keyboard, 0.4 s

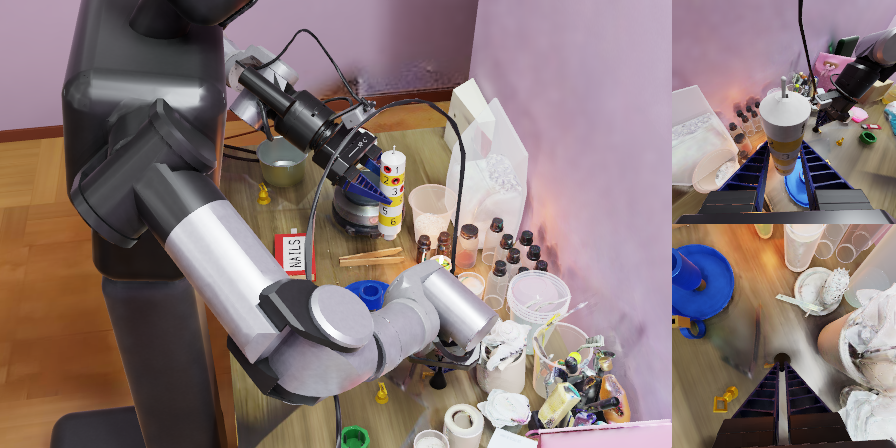R 171 1070 826, 8 91 41, 98 0 -18, 10. L 96 876 1040, 79 36 -50, -53 -2 -85, 40. Camera 1110, 0 67 74, 100 0 0

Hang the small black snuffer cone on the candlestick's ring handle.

R> r8 w1 x10 L> x40
